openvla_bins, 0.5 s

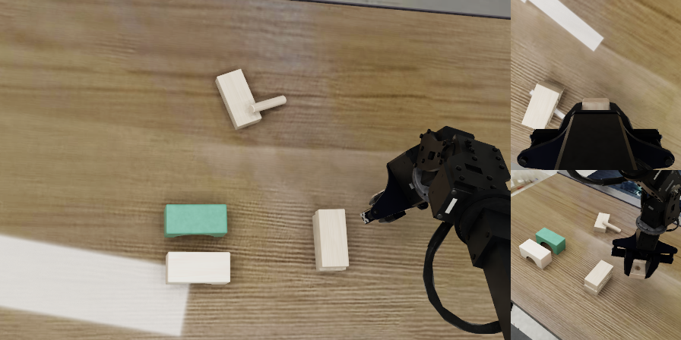R 138 32 727, -20 23 95, 86 -43 28, 27. Camera 725, 19 -23 -95

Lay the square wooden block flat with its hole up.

158 160 138 123 132 149 70
